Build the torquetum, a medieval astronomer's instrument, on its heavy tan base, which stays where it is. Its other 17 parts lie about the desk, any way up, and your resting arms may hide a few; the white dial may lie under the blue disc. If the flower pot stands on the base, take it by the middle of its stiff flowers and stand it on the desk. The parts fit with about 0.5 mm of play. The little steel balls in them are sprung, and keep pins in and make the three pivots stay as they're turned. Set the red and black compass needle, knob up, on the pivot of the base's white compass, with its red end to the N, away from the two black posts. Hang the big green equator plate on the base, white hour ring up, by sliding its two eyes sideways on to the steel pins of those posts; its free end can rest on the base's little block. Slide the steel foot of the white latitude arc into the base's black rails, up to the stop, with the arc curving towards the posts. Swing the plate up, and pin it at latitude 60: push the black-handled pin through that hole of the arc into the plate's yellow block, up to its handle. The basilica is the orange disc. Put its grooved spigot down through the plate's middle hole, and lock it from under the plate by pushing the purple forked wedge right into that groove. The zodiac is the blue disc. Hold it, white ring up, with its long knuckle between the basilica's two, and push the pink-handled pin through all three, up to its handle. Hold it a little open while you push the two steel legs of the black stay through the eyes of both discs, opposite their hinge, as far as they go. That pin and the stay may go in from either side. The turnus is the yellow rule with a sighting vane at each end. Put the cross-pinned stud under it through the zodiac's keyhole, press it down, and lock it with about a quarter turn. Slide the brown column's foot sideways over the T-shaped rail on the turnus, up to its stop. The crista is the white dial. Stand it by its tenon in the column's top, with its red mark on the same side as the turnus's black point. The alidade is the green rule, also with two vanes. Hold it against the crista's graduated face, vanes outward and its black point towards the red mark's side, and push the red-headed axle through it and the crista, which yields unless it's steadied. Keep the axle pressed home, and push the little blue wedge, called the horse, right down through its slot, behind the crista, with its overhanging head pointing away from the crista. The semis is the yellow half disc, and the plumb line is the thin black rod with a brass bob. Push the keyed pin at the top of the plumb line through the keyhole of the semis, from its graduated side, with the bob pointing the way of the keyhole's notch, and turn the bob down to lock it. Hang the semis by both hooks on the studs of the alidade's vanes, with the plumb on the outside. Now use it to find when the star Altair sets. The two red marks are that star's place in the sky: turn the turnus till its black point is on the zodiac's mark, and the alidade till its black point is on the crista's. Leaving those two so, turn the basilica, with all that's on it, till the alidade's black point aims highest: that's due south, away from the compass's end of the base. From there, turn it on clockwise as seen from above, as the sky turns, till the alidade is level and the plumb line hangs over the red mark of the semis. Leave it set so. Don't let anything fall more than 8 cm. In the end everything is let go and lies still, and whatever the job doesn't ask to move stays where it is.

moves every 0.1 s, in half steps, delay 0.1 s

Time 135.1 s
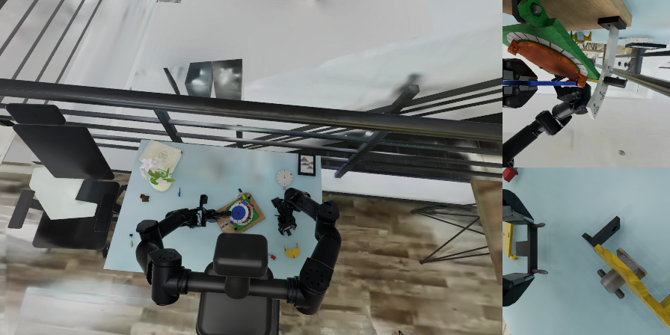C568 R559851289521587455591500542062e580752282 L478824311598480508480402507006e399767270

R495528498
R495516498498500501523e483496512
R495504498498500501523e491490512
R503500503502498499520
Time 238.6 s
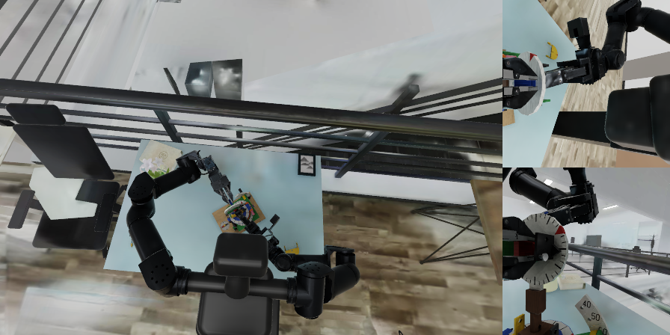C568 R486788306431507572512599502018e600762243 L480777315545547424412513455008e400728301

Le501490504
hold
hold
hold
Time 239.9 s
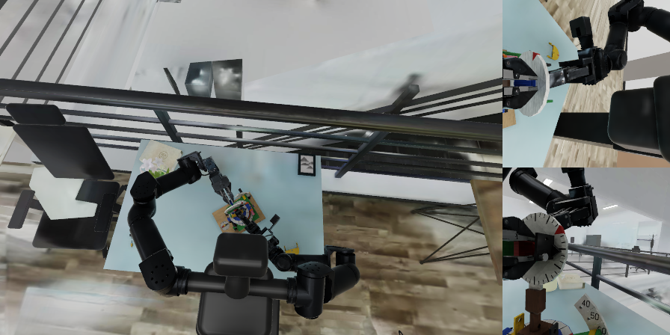C568 R486788307431507572512599502018e600762243 L481780315546547424412514455008e401728302

L497508499e503492503
hold
hold
hold
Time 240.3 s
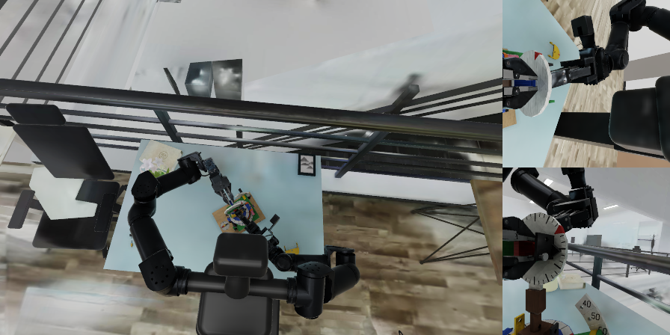C568 R486788306431507572512599502018e600762243 L481781315546547425412513455008e402728302

hold
L500506500503500501492
L500508500
L500508500
L500510500
L500510500
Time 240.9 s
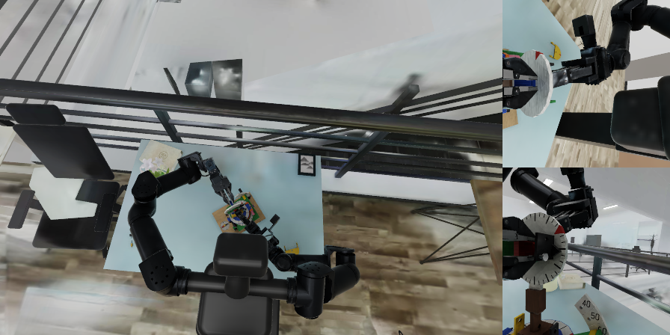C568 R486788306431507572512599502018e600762243 L481782315546548425412513455008e402728302

L500506500
L498504501
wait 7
L500504500
L500508500
L500506500
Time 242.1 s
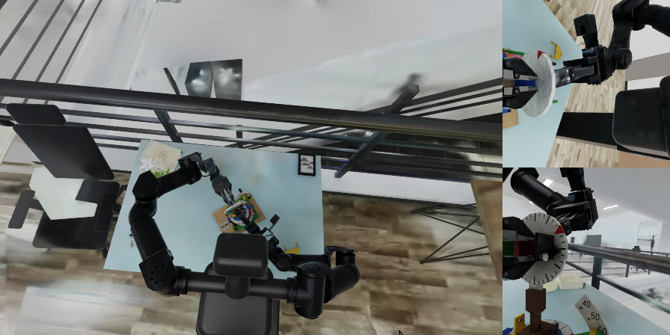C568 R486788306431507572512599502018e600762243 L481783315546548425412513455008e402728302

L500504500
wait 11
L500506500
L500508500
L500508500
L499506498
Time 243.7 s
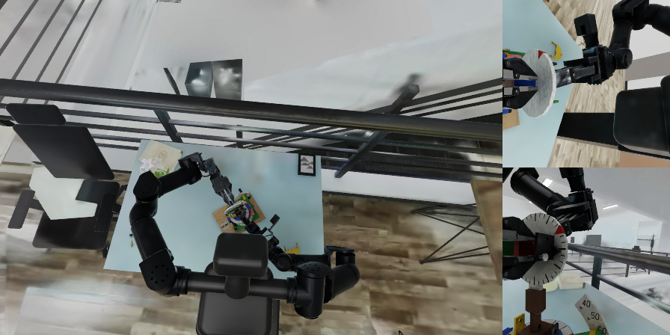C568 R486788306431507572512599502018e600762243 L481783315546548425412514455008e403729302

L499506498
L499506498
L499506498
L499506498
L499506498
L499506498
L499506498
L499506498
L499506498
L499506498
L499506498
L499504498
L499500498
R499500498500500500515 L499500498499500503514
R500500500500500500515 L499500498499500503514
R500502500499502498513 L501500497500500500512
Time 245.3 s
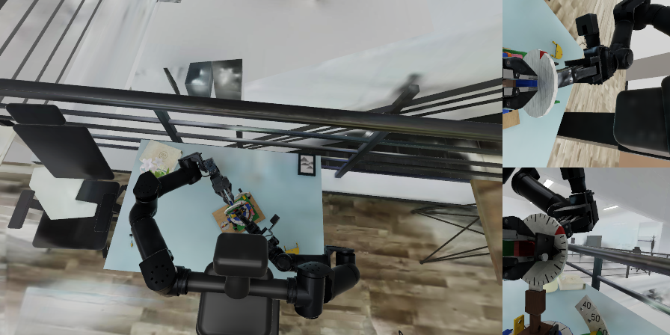C568 R486787306431506572511599503024e600762243 L481784315545548425412512455013e403729302

R506512504 L504496499
R506514504 L504494499
R508514504 L504494499
R508514504 L504494499
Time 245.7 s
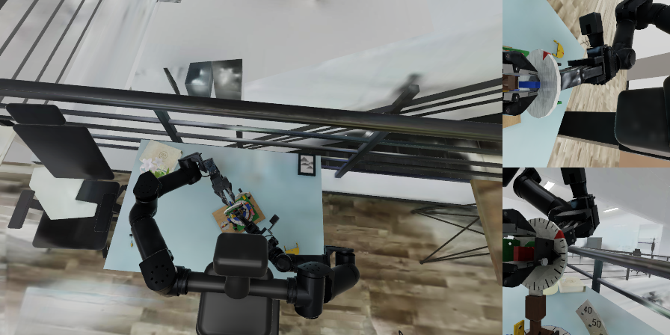C568 R485786306431505572511599504032e600762243 L481784315545549425412512455020e403729302

R516512492 L497488510
R527512482 L492480520
R534512475 L490474527
R537514474 L491472529
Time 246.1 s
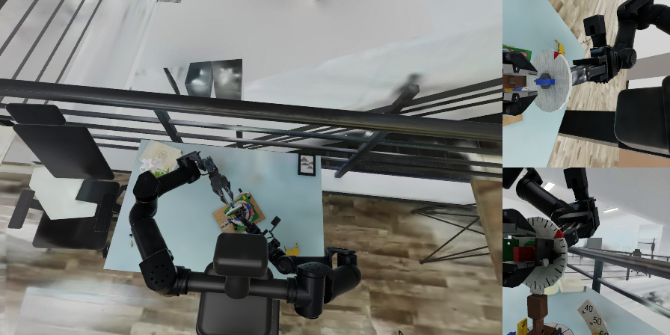C568 R487786303431505572511599504032e602760241 L479783318545549425412511455020e402728302

R550518461492494490500 L478468527499488503500
R561526451487486481500 L468464524496478508500
R587554447480472456500 L433500515494456519500
R604578446475460437500 L412538504493442528500
